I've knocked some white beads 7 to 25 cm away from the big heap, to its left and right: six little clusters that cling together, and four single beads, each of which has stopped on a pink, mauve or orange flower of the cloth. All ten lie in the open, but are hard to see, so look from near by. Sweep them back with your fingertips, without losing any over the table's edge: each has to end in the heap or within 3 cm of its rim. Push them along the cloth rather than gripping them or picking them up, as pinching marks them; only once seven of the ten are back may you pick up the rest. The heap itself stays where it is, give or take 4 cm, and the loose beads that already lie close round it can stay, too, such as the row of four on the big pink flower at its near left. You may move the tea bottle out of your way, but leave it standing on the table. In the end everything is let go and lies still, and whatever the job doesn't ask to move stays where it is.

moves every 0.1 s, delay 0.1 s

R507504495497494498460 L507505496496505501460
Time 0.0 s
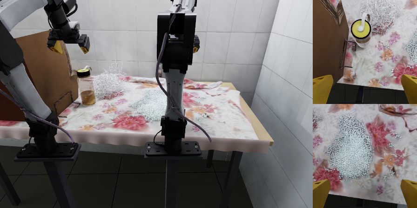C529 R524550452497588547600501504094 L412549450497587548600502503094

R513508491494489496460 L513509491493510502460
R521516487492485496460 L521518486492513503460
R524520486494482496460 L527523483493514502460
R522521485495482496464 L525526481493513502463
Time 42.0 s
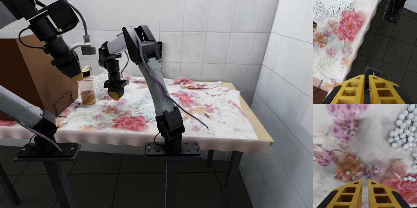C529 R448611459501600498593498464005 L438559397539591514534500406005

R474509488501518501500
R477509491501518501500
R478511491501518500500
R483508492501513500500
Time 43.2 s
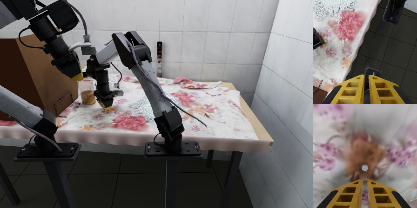C529 R436621454499600498572500431005 L438559397539591514534500406005

R497507496
R497503496
R497501496
R497500496
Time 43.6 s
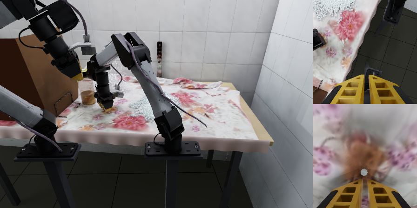C529 R436623454499600498572499430005 L438559397539591514534500406005

R497501496
R497500496
R497500497
hold
hold
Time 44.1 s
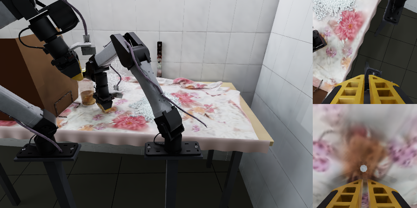C529 R435623453499600498573499431005 L438559397539591514534500406005

hold
hold
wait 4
R503500503
R504500505501501500500
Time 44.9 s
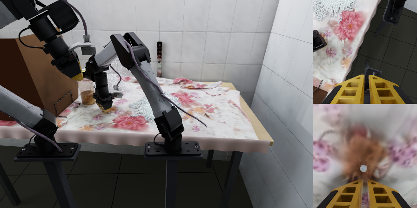C529 R436623453500600498573499431005 L438559397539591514534500406005

R508500509500503500500
R512500513500504500500
R515500516500506500500
R519500520500507500500
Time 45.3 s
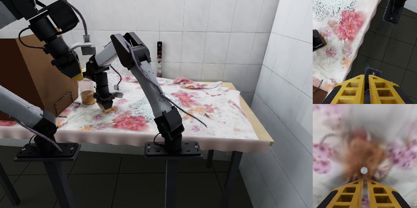C529 R437623455500600499571499430005 L438559397539591514534500406005

R520500520500508500500
R520500520500508500500
R520500519500507500500
R521500519500507500500
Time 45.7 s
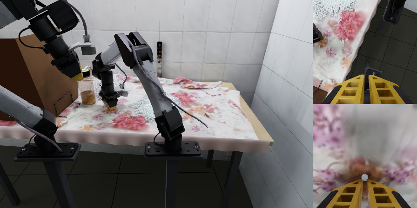C529 R442623460500600499566499425005 L438559397539591514534500406005

R521499519500507500500
R521499518500507500500
R521499518500507500500
R521499518501507500500
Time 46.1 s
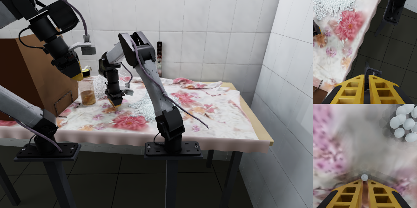C529 R448623465500600499560499420005 L438559397539591514534500406005

R522499518501507500500
R522499517500507500500
R523499517500507500500
R523499517500507501500
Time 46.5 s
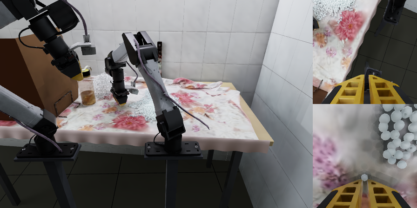C529 R454623470500600499555499416005 L438559397539591514534500406005

R522498517501507501500
R523498516501507501500
R522498514500507501500
R523498514500507501500
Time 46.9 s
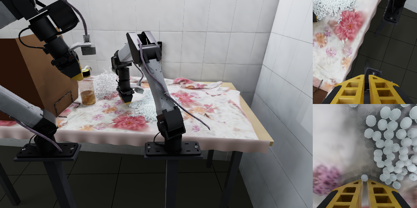C529 R461623474500600499548499413005 L438559397539591514534500406005

R523498514500507501500
R524498513500507501500
R522498512500507501500
R521498511500506501500
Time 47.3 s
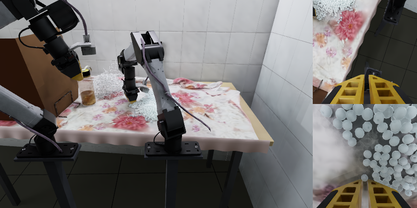C529 R467623478500600499542499409005 L438559397539591514534500406005

R517498509500505501500
R514498508500504501500
R511490505502503497500
R509482502503502494500
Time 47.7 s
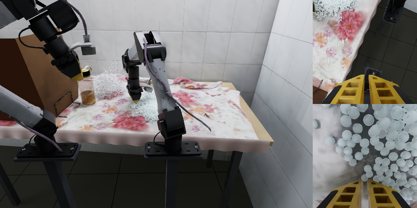C529 R471623479501600499539499408005 L438559397539591514534500406005

R519469500505502491500
R529456502508502491500
R540446503511501491500
R549440501512500491500
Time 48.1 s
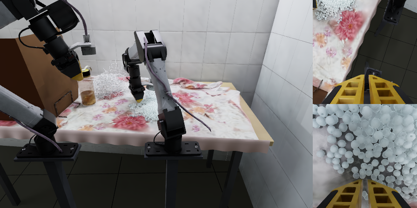C529 R477617477511599499537495407005 L438559397539591514534500406005

R555449499509500491500
R554461497507499491500
R548469496506498491500
R546470494505497492500
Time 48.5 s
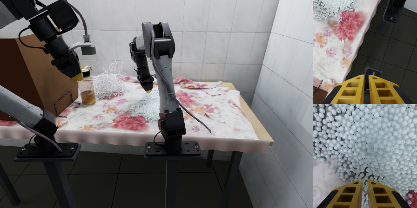C529 R492606476520598506535498406005 L438559397539591514534500406005

R547468494505498492500
R547468493505498492500
R548469493505498492500
R548470492505497491500
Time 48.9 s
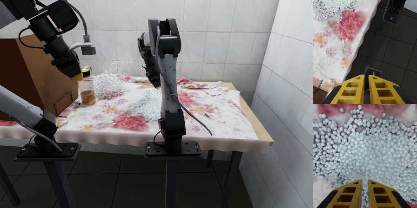C529 R505600475527596509535499406005 L438559397539591514534500406005

R547471492505497491500
R533477494504497493500
R529479495504497494500
R527482495503497494500
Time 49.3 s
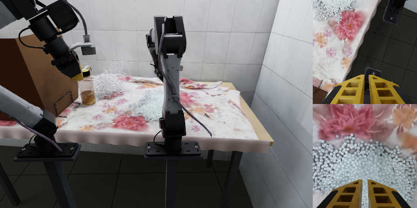C529 R516596473533594511536498407005 L438559397539591514534500406005

R529481495504498494500
R527480496505499495500
R523481496504499496500
R518483496504498496500
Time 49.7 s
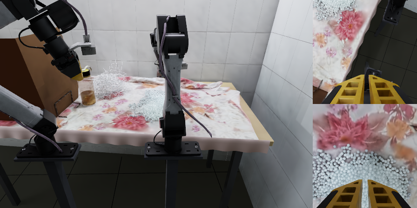C529 R523593472537592512536498407005 L438559397539591514534500406005

R516485496503498497500
R515486496503499498500
R516485496503499499500
R515485496503499499500
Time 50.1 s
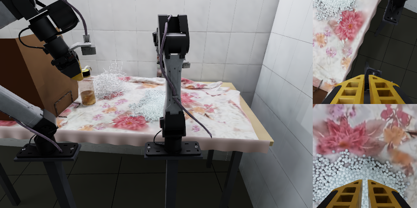C529 R526593472538592512536497407005 L438559397539591514534500406005

R514485496503499499500
R511486497503499499500
R509487497503499499500
R507488498504499499500
